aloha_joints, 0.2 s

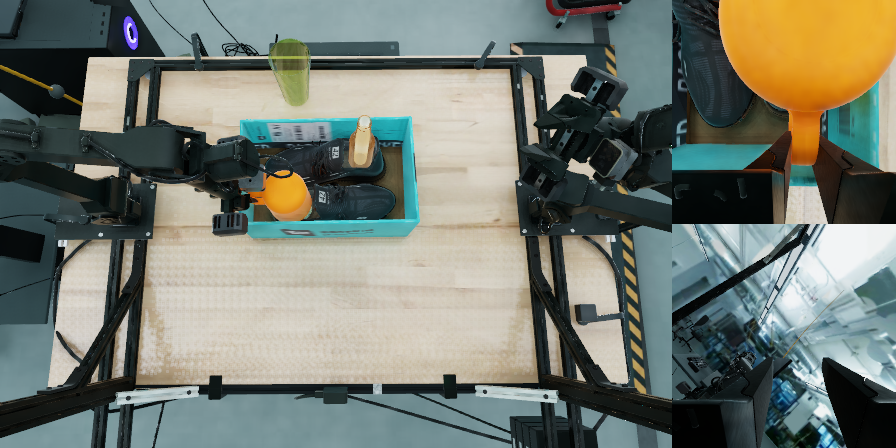R joints -23 16 30 20 -32 -39, -9 -258 441, -20 87 45, 63 -24 74, 34. L joints 1 77 59 -51 2 0, -1 159 154, 0 -36 -93, -100 0 0, 13. Camera -244 -4 981, 22 0 -98, -1 -100 0
[0.018, 1.352, 1.034, -0.886, 0.028, 0.007, 0.17, -0.404, 0.286, 0.524, 0.342, -0.559, -0.674, 0.43]

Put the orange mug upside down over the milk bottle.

[0.018, 1.353, 1.034, -0.885, 0.028, 0.007, 0.00, -0.404, 0.286, 0.524, 0.342, -0.559, -0.674, 0.43]
